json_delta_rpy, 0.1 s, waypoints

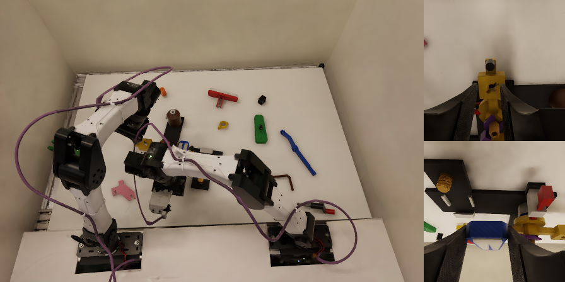R 212 87 104, 22 -9 -97, 21 98 -5, 48. L 341 233 123, 12 47 -87, 97 -24 0, 29. Camera -169 -24 945, 51 -1 -86, -4 -100 -1

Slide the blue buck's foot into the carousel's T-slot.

{"right": {"position": {"x": 4.2, "y": 5.7, "z": 12.6}, "rotation": {"roll": 2.6, "pitch": -2.2, "yaw": 1.6}, "grip": 0.39}, "left": {"position": {"x": 0.4, "y": -0.7, "z": -0.2}, "rotation": {"roll": 0.0, "pitch": -0.3, "yaw": -0.4}, "grip": 0.36}}
